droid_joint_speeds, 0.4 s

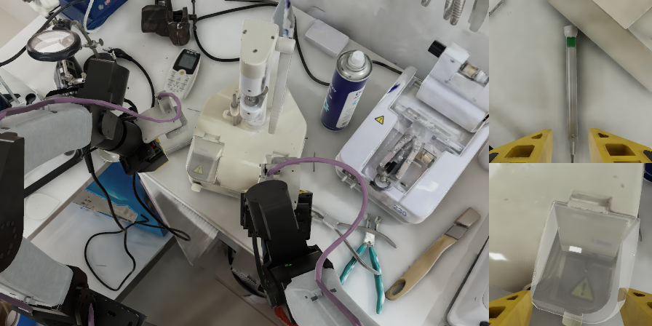R joints 45 93 36 11 14 15, 301 11 63, 66 31 -69, 41 -91 -2, 59. L joints 13 94 43 -23 20 49, 307 245 26, 32 -28 -90, -62 -78 2, 25. Camera 46 -47 831, 35 15 -92, 41 -91 0

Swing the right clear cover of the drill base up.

[-0.07, -0.06, 0.25, -0.48, -0.17, 0.11, 0.45, -0.02, 0.05, -0.01, 0.07, -0.01, -0.02, 0.74]
